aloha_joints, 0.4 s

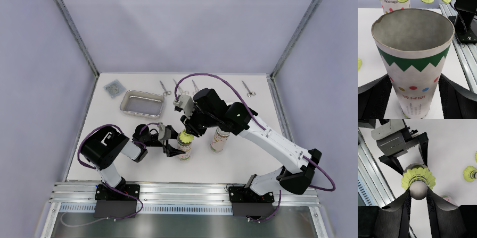R joints 54 81 92 -57 -8 -8, 193 -13 287, 29 63 -72, 91 -42 -1, 21. L joints -34 98 20 79 59 0, 194 6 126, -3 -100 0, -100 3 1, 64. Camera -171 16 963, 52 1 -86, 1 -100 -1
[-0.588, 1.714, 0.342, 1.372, 1.026, -0.004, 0.77, 0.935, 1.410, 1.597, -0.994, -0.132, -0.139, 0.25]

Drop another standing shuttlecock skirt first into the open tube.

[-0.588, 1.711, 0.345, 1.351, 1.037, -0.001, 0.60, 0.946, 1.424, 1.568, -0.951, -0.124, -0.143, 0.23]
